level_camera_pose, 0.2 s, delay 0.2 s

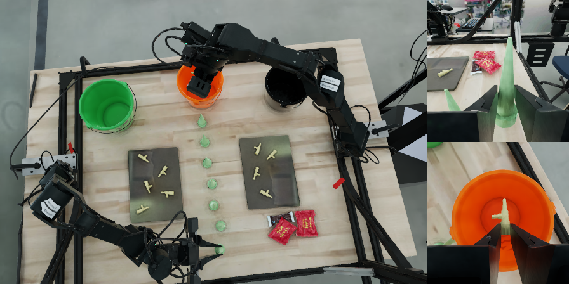R -45 871 445, -33 93 13, 38 0 93, 9. L 3 933 -73, 96 27 5, 6 0 -100, 17. Camera 1035, -1 97 25, 100 1 0
R489718361467593513538500593009 L501733232596527505506500400017

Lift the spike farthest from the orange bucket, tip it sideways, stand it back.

R488723362471595512538500593000 L501733232596527506506500400000
